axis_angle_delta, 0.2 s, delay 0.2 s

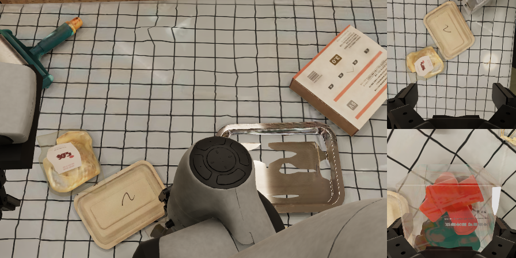R 290 55 49, -10 14 -98, -83 -56 0, 85. L 334 254 319, 2 -2 -100, -100 -4 -2, 85. Camera 184 37 786, 39 0 -92, 1 -100 0

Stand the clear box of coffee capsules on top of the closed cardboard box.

right position: 0.1 0.1 0.1; gripper: 6.5
